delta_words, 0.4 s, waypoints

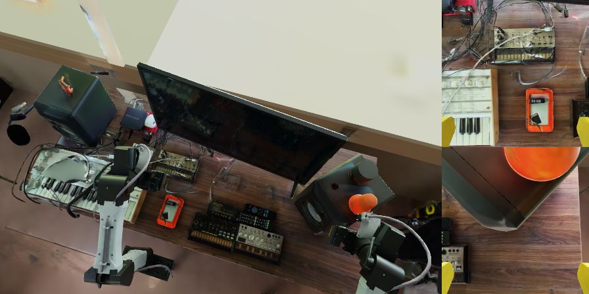R 445 947 106, 14 88 46, 96 0 -29, 94. L -234 947 314, 13 88 45, 96 1 -29, 94. Camera 1258, 2 92 40, 100 -2 0

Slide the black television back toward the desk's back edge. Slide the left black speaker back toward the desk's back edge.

R left 28 up 1 away 8 tipaway 3 ccw 4 tipright 3 close 62 L left 22 down 9 away 17 tipaway 2 ccw 5 tipleft 1 close 62
